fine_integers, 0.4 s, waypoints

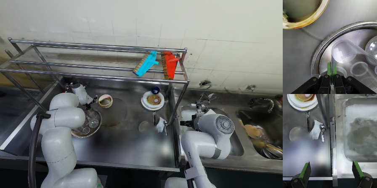R 348 -351 398, 48 1 -88, 1 -100 0, 87. L 620 506 93, 5 -1 -100, -93 -35 -4, 4. Camera -40 -49 1096, 67 3 -74, 6 -100 2
34823,-35142,39781,-30392,-97,-7746,8736,62042,50561,9285,-25683,17743,-804,412

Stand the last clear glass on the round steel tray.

34822,-35142,39785,-30392,-97,-7747,8760,61848,50449,8861,-25785,17678,-705,1686
